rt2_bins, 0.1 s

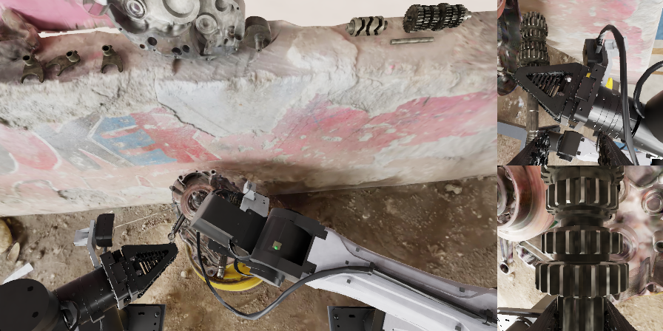R 167 42 164, 22 35 -91, -26 -88 -40, 22. L 118 125 275, 53 -76 -38, 14 -36 92, 33. Camera 58 -4 718, 45 0 -90, 1 -100 0

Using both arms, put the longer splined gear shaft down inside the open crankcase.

0 127 128 123 125 129 128 255 128 128 128 128 128 128 163
